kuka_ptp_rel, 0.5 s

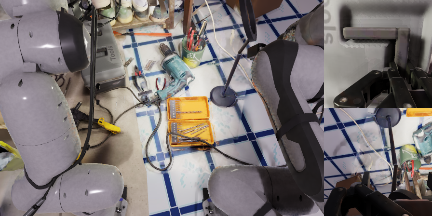R joints -3 -63 -8 -160 -3 127 -9, 352 -291 416, 51 0 -86, -1 100 0, 89. L joints 3 25 10 -102 -5 128 -5, 640 356 165, 1 0 -100, -32 95 -1, 18. Camera -99 2 919, 49 1 -87, 1 -100 -1

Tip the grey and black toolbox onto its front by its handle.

L: PTP_REL {A1 -0.45, A2 -0.08, A3 -0.33, A4 -0.14, A5 0.40, A6 0.04, A7 1.10}
L: GRIP(0.0)
